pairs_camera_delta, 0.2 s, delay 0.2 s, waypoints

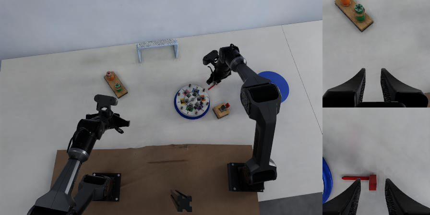R 271 -136 1053, 0 32 95, 79 -58 19, 34. L -193 38 888, 9 -12 99, 98 16 -7, 24. Camera 991, -1 -33 -95

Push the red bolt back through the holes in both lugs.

R: position x=+1 y=+7 z=+7 rotation rx=-0.3 ry=+0.8 rz=+0.3 grip=-1 | L: position x=+0 y=+0 z=+0 rotation rx=+0.6 ry=+0.1 rz=-0.2
